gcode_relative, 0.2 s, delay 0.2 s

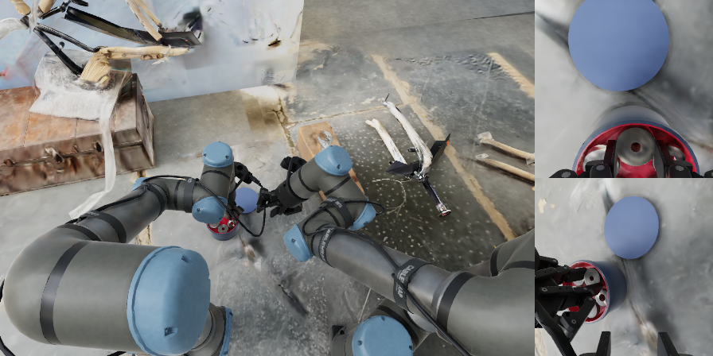R 341 11 158, 1 50 -87, 0 -87 -50, 42. L 367 141 70, 0 0 -100, -56 -83 0, 34. Camera -101 -17 987, 56 3 -83, 8 -100 1

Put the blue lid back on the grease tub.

T1 G91 G1 X0.0 Y0.0 Z0.0 A0.0 B0.0 C0.0 S41.6
T2 G91 G1 X0.2 Y0.0 Z43.2 A0.0 B0.0 C0.0 S48.9
